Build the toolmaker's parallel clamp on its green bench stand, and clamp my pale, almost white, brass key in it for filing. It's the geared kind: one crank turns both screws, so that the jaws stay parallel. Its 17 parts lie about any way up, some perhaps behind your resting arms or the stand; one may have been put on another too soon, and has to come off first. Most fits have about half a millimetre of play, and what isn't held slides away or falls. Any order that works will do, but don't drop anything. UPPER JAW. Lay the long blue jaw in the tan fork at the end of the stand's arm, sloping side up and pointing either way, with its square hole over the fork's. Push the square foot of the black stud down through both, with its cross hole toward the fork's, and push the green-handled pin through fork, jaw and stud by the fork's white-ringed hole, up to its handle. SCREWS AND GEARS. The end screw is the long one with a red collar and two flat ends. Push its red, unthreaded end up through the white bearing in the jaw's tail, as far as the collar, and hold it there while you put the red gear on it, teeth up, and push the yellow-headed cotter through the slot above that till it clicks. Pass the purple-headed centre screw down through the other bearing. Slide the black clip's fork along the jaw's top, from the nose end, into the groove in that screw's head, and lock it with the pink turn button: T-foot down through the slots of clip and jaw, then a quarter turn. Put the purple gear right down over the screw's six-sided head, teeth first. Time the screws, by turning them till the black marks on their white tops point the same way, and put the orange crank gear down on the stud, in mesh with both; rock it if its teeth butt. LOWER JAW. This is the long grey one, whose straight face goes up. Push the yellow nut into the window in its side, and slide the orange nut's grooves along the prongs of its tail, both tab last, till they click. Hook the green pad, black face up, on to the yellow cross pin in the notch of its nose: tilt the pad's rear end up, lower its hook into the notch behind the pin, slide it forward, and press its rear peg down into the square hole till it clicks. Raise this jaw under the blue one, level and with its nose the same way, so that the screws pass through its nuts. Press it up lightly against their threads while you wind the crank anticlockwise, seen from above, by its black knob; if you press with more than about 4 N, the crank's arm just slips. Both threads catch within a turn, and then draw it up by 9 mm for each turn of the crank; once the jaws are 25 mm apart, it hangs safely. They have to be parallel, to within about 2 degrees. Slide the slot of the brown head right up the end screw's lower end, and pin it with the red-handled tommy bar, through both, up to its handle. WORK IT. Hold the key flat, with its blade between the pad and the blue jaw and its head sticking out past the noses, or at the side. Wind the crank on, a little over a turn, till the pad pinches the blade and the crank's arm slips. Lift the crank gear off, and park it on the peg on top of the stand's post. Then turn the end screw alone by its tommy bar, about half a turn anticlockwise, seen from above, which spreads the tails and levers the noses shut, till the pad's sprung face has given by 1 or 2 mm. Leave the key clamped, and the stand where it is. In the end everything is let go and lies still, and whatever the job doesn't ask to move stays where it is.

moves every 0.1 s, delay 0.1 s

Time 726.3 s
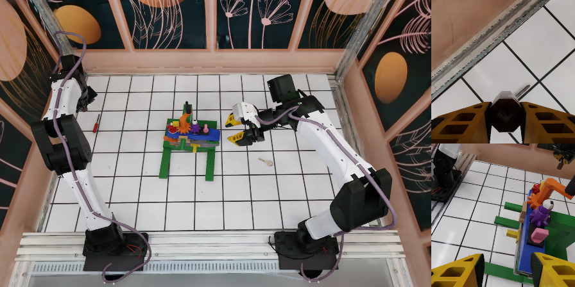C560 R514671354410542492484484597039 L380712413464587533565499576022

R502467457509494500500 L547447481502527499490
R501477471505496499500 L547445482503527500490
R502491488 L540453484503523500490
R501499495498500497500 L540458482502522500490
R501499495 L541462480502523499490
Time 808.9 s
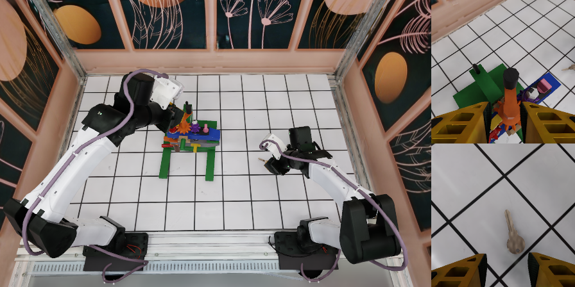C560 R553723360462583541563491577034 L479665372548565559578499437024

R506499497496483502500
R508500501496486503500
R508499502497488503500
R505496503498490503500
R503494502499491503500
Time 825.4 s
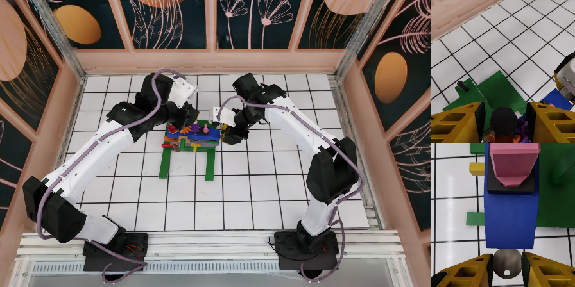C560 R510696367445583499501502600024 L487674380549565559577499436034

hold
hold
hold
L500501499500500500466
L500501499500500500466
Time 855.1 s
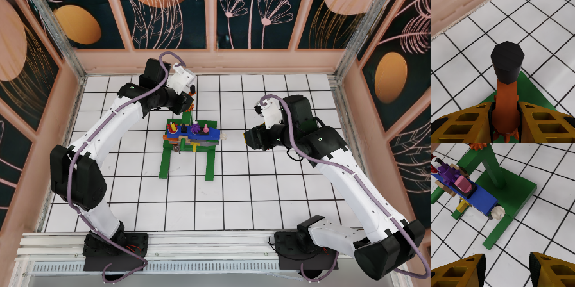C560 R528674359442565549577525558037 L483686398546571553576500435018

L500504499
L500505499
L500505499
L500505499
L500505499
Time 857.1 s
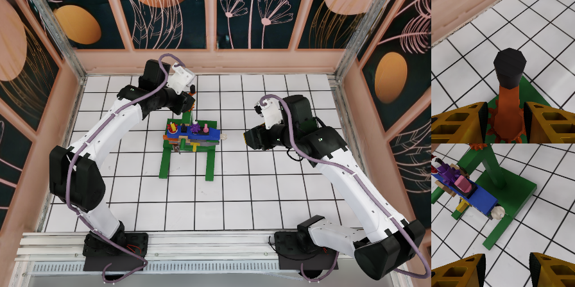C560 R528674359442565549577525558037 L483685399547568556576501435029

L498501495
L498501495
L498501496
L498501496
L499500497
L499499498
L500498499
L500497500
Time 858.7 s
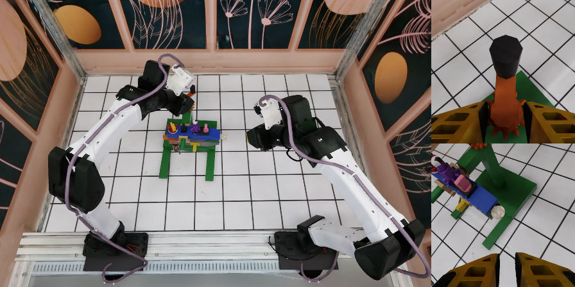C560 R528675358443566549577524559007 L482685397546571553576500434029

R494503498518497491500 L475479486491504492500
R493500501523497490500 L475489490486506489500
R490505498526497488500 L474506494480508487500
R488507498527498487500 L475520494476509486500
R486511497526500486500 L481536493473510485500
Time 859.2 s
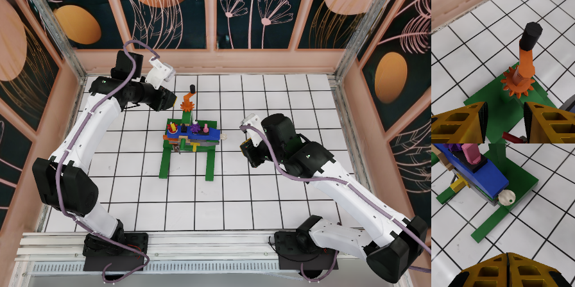C560 R523684351449567554573502568000 L469677394553571547575487435029

R485512498526502487500 L485543491472509485500
R490505502522504491500 L493533490478508487500
R488505503520505492500 L496527491481507487500
R484507502519506492500 L497524493482506487500
R480514497517505492500 L496526494482505488500
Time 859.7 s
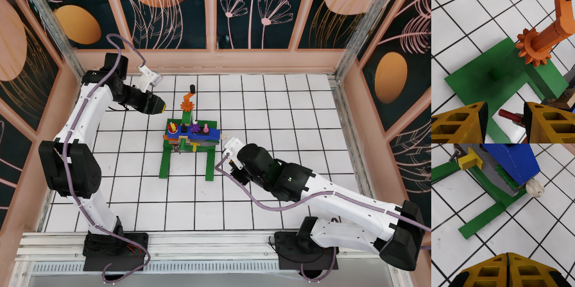C560 R515694345457563565567473570000 L462689392563573525568463437029

R477516496517505491500 L495532494479504488500
R475512498517506492500 L496533491478503487500
R475507500517506494500 L497530491479503487500
R471504503517505495500 L498530489478502487500
R466499505519504496500 L500531488477501487500
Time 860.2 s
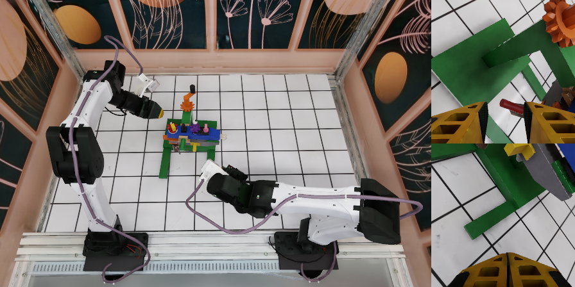C560 R505707339467560573556450566000 L459699391570571509562446444029

R466494506517503498500 L501527488479501488500
R460488509518501498500 L502528487478501488500
R457485512519500497500 L502529486476500487500
R460486511518500497500 L502526487478500488500
R460490512518499495500 L501518489482499490500
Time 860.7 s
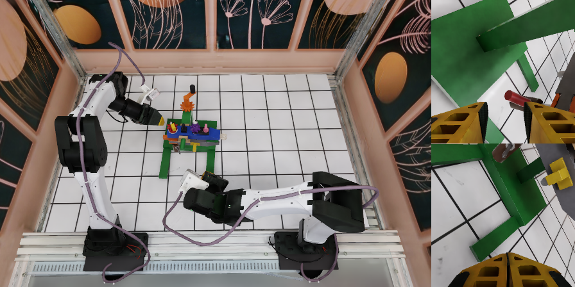C560 R492713339472552581547433558000 L459710388575566494557431455029

R459490515518499493500 L501507492487498491500
R462489515517499494500 L502501494490498492500
R464490518517500493500 L501501495491498493500
R468489520516500493500 L501502495491498493500
R469490521515501493500 L501502496491498494500
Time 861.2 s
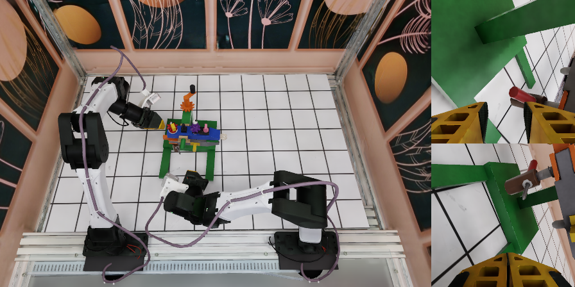C560 R479717343474542587534420549000 L459713387577563490555427459029

R479489518512502496500 L501503496492498495500
R484488518511503496500 L501503496494499496500
R487489519511503497500 L501501497496500498500
R487490520510504497500 L500499498
R489492518509504497500 L500500499
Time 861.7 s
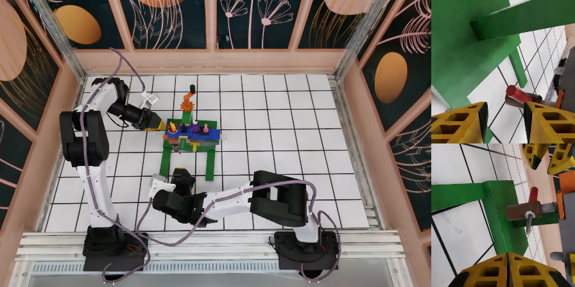C560 R471718347475535590524412541000 L459713386580558487551421465029

R490490516508504498500
R491490515507504499500
R492491515507504499500
R492493516507504499500
R494493514506504500500
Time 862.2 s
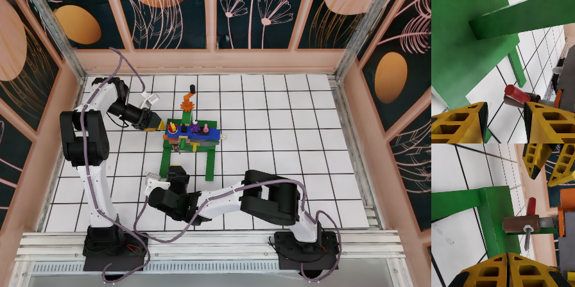C560 R468719350477531592519408535000 L459713386581558487551421466029

R496492512505504501500
R497491510504504502500
R498491510504504503500
R498492509503504503500
R499493509503504503500
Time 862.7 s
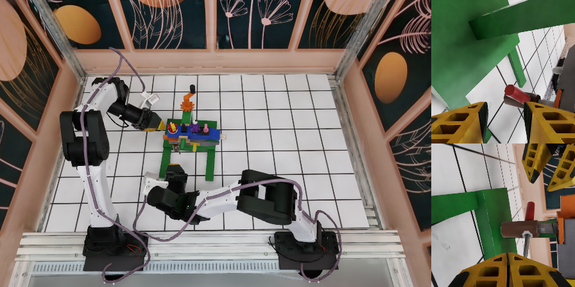C560 R467719351477529593517407533000 L459713386581558487551421466029

R500494508502504502500
R500496505502502501500
R500498502
hold
hold
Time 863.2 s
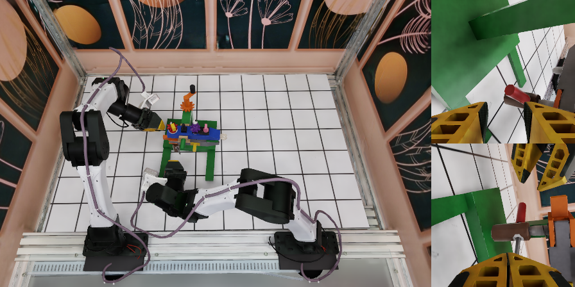C560 R466717353480526594520407530000 L459713386581558487551421466029

R500502499
R501502499
R501502499
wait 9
R498502505 L500500500500500500471
R495503510500499500500 L500500500500500500471
R493505516 L500500500500500500491
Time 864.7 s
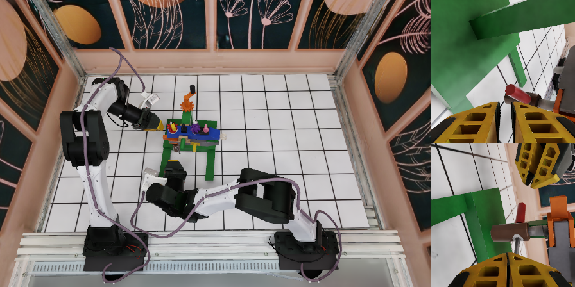C560 R466717354480526594520407530000 L459713386580558487551421466005

R492505521
R490503520
R487498517499498503500
R485495512499497504500
R484493509499497505500
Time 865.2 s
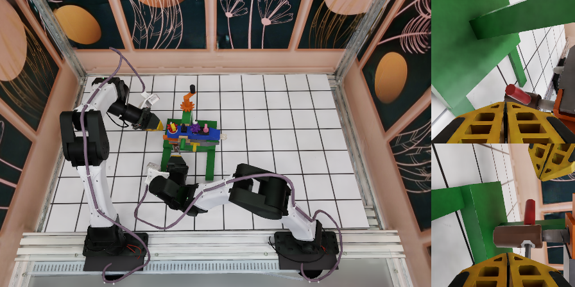C560 R468721361483526595517406529000 L459713386580558487551421466000

R489494507499497504500
R493494506499497504500
R496495506499497504500
R499495505499497504500
R502496503499497503500
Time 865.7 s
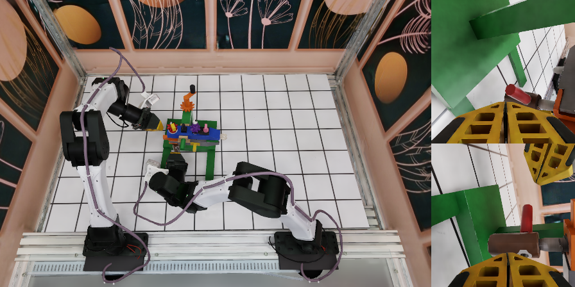C560 R467721363482526595519406529000 L459713386580558487551421466000

R504496502499497502500
R504493502500497503500
R504490503500498503500
R505487505500498504500
R504483506500498505500
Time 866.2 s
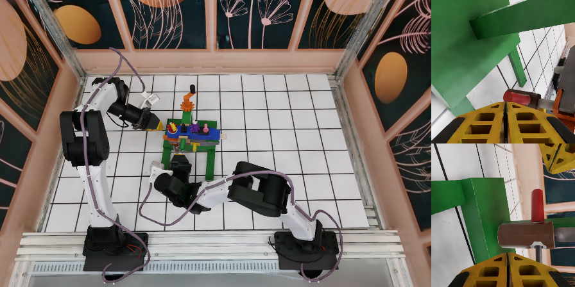C560 R470724363482527595517406530000 L459713386580558487551421466000

R504482505500498505500
R502480505500498506500
R500478505500498506500
R499478504500498506500
R497478504501498506500
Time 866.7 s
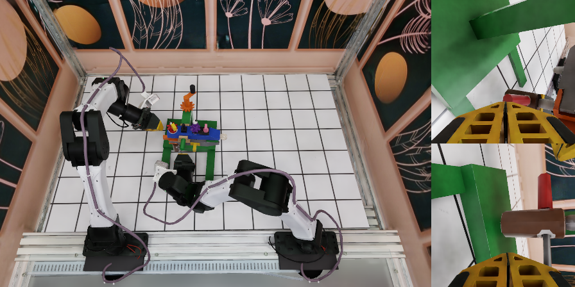C560 R473725364483528594515406531000 L459713386580558487551421466000

R497478503501498507500
R497478503501498507500
R497479504501499507500
R497480504501499506500
R497484503501500505500
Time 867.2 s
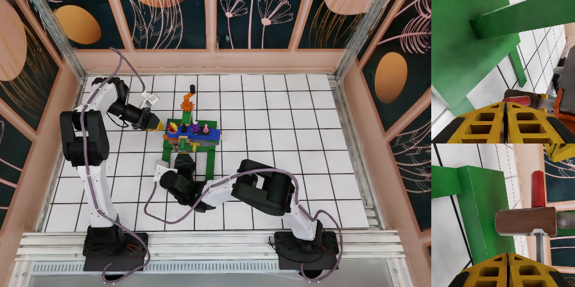C560 R473723364481528594516406531000 L459713386580558487551421466000

R497489502501500504500
R497495501
R497499500
hold
hold
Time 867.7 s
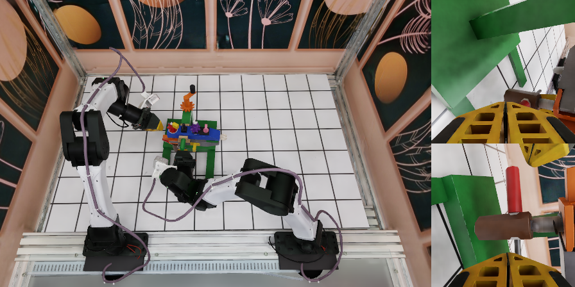C560 R473720365480526594521407530000 L459713386580558487551421466000

R499502500
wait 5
R500502500
R500502500
R500503499
R500503499
R500503499
R501503499
R501504499
R501504499
R502500485499500499500 L501500501501499498500
R504495471499499500500 L501500501501499496500
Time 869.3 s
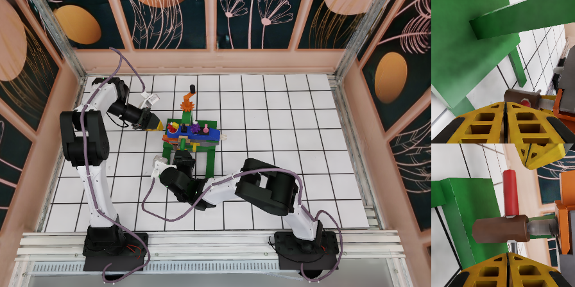C560 R472719365479525595521407530000 L459713385580558487551421466000

R506492459499500501500 L502500502501499495500
R520487459495498506500 L503498504502499492500
R537485467492498511500 L503498505502498490500
R541490481491500510500 L503499504501498491500
R540492489489499512500 L506501503500499492500
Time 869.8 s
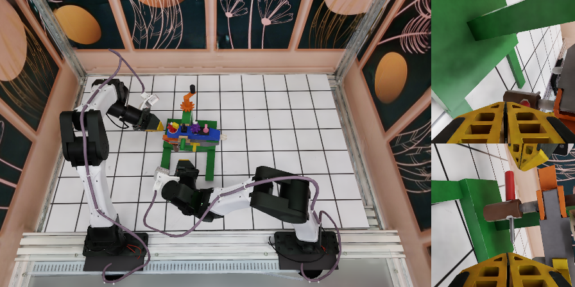C560 R476714353474528593526410534000 L459713385582555487549420465000

R538495491487498513500 L509503503500500492500
R537501493487498510500 L510503502499500493500
R537496495486498511500 L511504501499501493500
R537494495485498512500 L511504501499500493500
R535498494486498509500 L510504501499500494500
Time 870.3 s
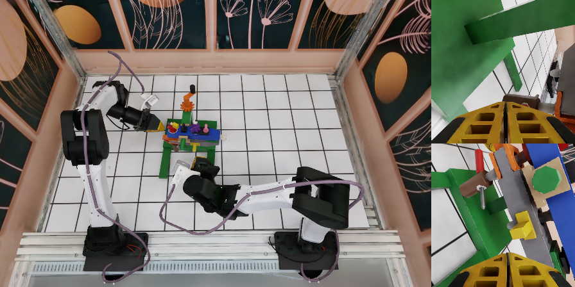C560 R489706351468533589541420544000 L460714386585551488545417466000

R535495496485499510500 L512504501499501494500
R535496496483500510500 L513504501499501493500
R532501496484500507500 L513504501499501494500
R533499496483501508500 L514504500499501493500
R534500496481500508500 L515504500499501493500
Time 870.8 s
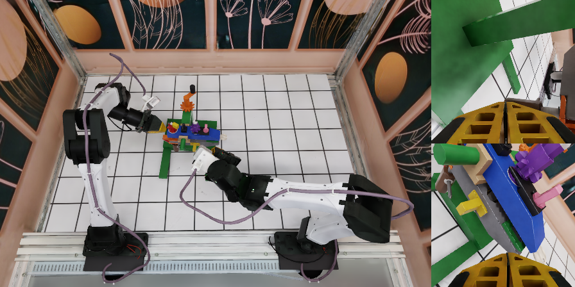C560 R501695353464538585556436553000 L461716386587548488542416467000

R529503496483500506500 L514504500498501494500
R528496497482501508500 L511503500499501495500
R526491496480500510500 L509501500499501496500
R527484498478501513500 L508500500499501496500
R527479497477502515500 L508500500499501496500
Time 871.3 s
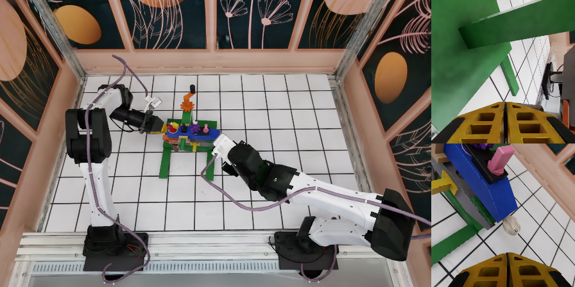C560 R514690356463549579566454560000 L463716386588546487540414468000

R521484493476501515500 L508500500499501496500
R518491490475500515500 L507499500500501497500
R514495488474499515500 L504498501
R511495487476498516500 L502497501
R504495486481497513500 L500498501
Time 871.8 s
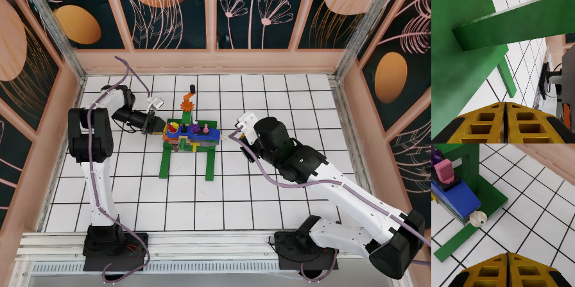C560 R525680359459559570577482561000 L465717386589544486537413468000

R501496487483497512500
R499495488484497512500
R500494492485498512500
R498498493487498509500
R497500492487498509500
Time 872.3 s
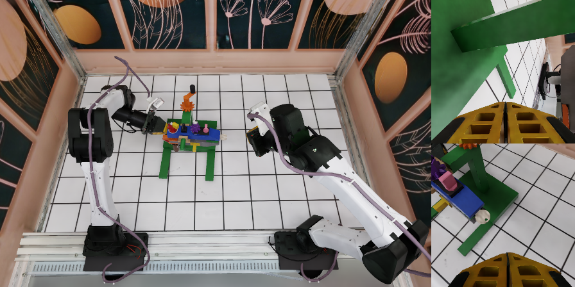C560 R528676359452563561580503560000 L465717386589543486537413468000

R497500493487498509500
R499497495487499511500
R498496496488498511500
R496498494490497508500
R494500492493497506500
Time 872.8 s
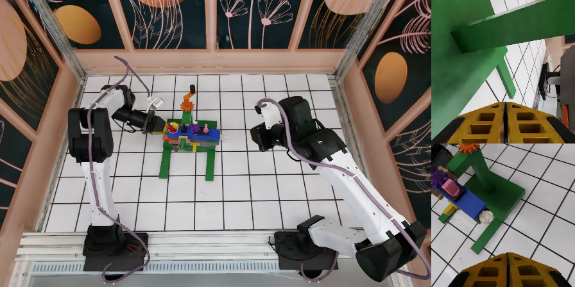C560 R530674360447564555580518557000 L465717386589543486537413467000

R493501492495496504500
R494502493496497503500
R495502494496497502500
R496502494496498502500
R496501495497498502500
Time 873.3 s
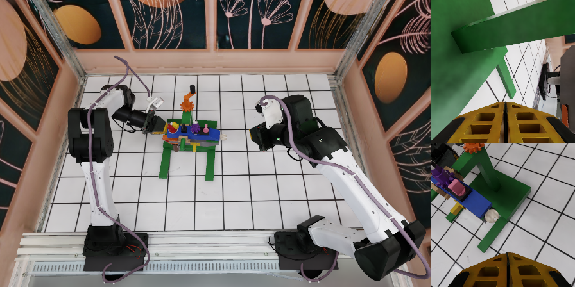C560 R529674360444565552579522557000 L465717386589543486537413467000

R497500497
R498500499
hold
hold
hold
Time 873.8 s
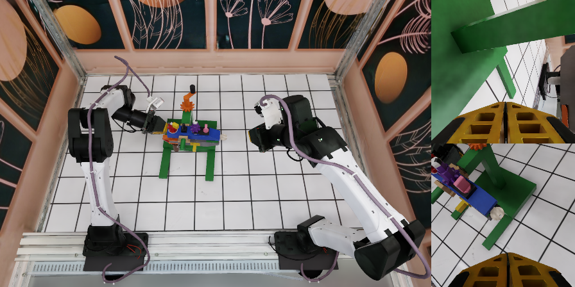C560 R528674359442565550578525558000 L465717386589543486537413467000

hold
L505502502
L510505503500499500500
L513506502
L516508501
L513508499
L510505498
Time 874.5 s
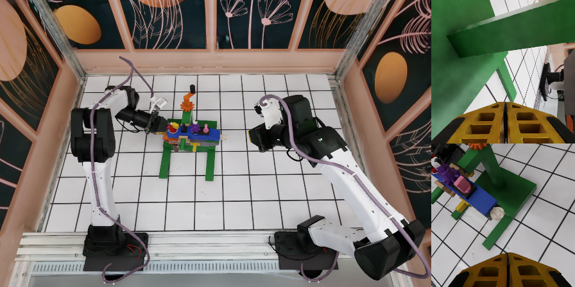C560 R528674359442565550577525558000 L468718386589544485537413468000

L503501497
L498498495
L496496493
L494493493503499498500
L493491493504499498500
